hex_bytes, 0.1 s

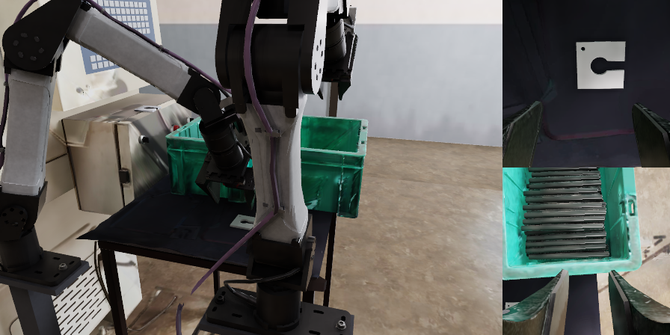R 161 143 768, 29 60 75, 93 0 -36, 32. L -38 355 713, 20 84 50, 93 0 -37, 74. Camera 424, 0 37 93, 100 1 0

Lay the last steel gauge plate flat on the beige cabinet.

800800800800800800A207E780B82280B7FB803259
